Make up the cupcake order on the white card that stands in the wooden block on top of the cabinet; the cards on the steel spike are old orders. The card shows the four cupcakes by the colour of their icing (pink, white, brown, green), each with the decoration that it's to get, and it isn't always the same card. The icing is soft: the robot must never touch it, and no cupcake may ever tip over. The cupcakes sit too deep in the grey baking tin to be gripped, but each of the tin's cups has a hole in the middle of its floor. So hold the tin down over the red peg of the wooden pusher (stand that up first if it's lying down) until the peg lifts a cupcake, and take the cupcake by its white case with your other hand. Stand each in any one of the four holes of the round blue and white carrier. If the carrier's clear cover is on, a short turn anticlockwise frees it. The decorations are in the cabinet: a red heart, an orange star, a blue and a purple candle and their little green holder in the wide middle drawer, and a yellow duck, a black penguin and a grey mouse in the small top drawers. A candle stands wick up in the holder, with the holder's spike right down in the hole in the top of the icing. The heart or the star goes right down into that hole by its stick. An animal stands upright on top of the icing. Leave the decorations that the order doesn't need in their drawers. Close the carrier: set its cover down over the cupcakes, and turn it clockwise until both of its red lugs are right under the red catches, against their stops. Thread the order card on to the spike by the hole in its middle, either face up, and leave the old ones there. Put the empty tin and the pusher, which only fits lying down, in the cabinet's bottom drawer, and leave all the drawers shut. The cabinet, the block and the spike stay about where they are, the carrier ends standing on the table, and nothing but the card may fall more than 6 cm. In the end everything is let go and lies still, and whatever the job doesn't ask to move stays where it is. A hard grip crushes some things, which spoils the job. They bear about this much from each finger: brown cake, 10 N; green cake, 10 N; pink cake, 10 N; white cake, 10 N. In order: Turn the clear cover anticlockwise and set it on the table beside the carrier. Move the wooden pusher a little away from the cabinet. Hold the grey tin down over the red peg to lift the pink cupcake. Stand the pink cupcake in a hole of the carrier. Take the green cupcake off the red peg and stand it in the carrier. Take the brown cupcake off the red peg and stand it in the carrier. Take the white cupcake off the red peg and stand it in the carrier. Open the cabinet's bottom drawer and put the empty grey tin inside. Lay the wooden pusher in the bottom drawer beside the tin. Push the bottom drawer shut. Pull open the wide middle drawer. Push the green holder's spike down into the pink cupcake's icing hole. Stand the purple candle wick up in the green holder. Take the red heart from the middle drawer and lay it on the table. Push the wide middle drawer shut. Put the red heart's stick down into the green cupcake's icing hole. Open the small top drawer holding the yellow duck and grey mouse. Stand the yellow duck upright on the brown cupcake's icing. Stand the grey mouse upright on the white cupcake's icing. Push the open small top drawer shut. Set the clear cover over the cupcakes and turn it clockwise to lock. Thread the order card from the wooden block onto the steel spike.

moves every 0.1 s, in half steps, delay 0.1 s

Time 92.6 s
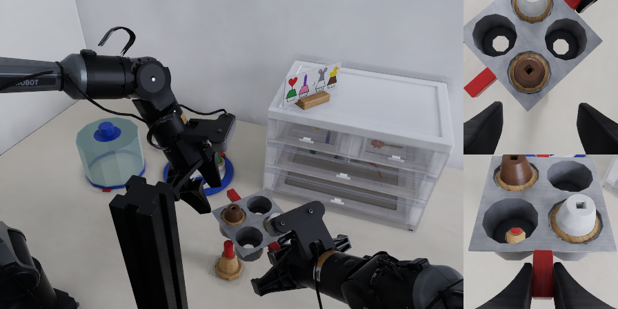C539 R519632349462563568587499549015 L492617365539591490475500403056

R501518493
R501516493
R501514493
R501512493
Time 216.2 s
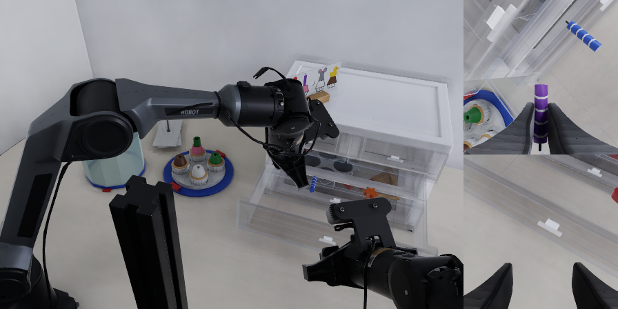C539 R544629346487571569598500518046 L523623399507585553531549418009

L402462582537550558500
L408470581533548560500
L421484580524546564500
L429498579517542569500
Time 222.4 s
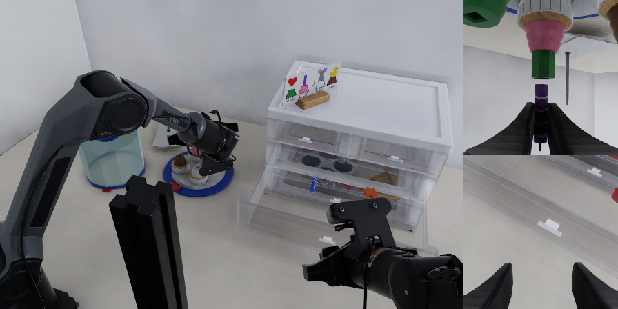C539 R544629346487571569598500518046 L478638448472544585405501468009

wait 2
L505490496
L510482492
L506484493
L505486496
L500488500
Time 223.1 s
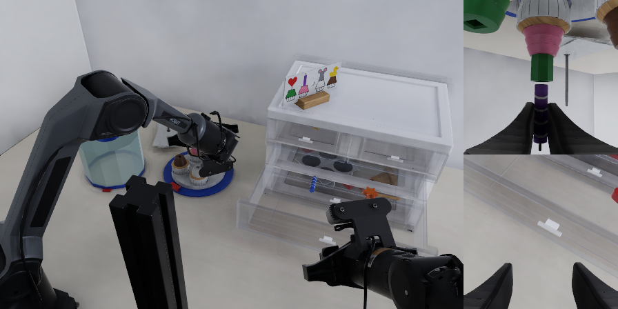C539 R544629346487571569598500518046 L478639447472544585405501468009

L496494502
L496494502
L494496502
L494498502
L496496502
L496496502
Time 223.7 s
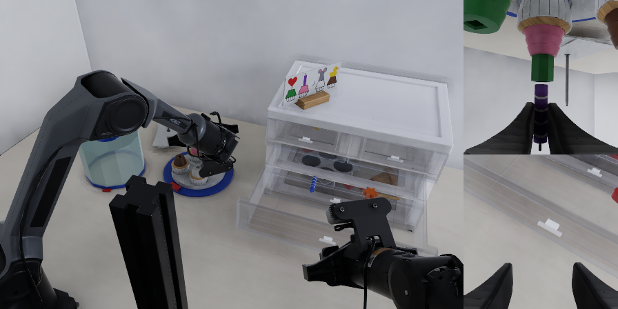C539 R544629346487571569598500518046 L478639447472544585405501468009

L496496502
L496496502
L498496501
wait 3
L498502501
L498506501
L498508501
L498512501
L498516501499498503500
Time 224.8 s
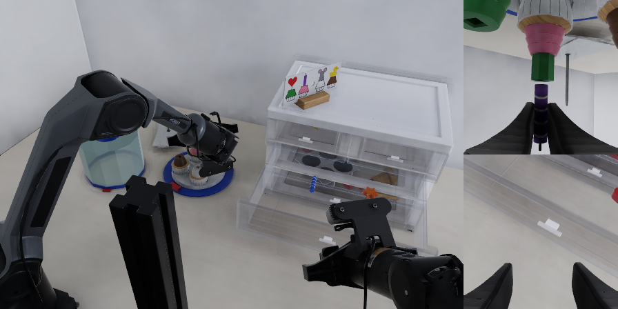C539 R544629346487571569598500518046 L478639448472544585405502468009

L498518501
L500516500
L501512502
L501508502
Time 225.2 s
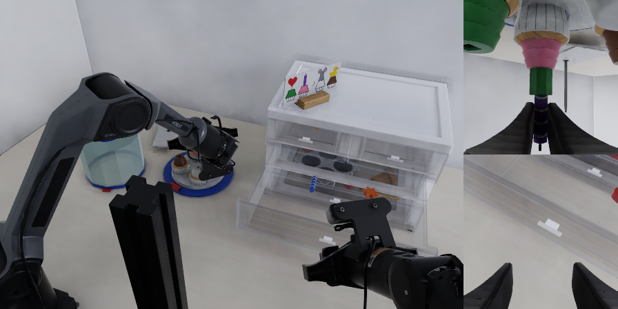C539 R544629346487571569598500518046 L478642447471544585405500468009

L501504502
hold
hold
hold
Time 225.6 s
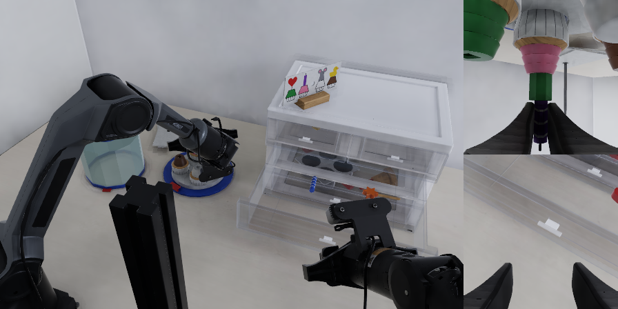C539 R544629346487571569598500518046 L478642447471544585405500468009

hold
hold
L503500501500500500518
L503500501500500500518
L503500501500500500510
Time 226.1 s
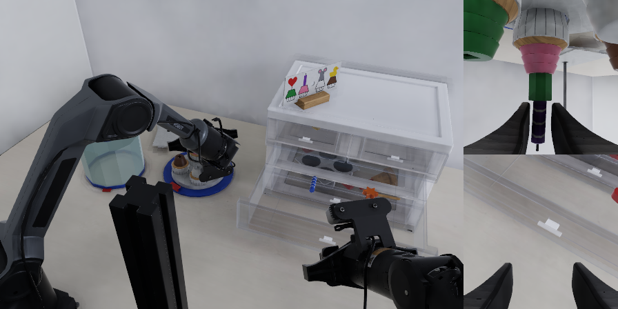C539 R544629346487571569598500518046 L478643448471544585406500467020

hold
hold
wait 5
R521474524484504498496 L505482481
R541448546471508497500 L513464462
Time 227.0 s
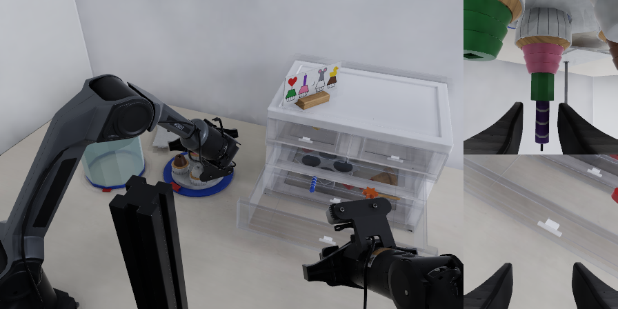C539 R544628346488571569598500518045 L478642448470544585406500467026

R558444567455510495491 L517444447
R568464571442510496493 L519432440
R575504571437512494492 L513440452
R576532570436512492495 L506452463
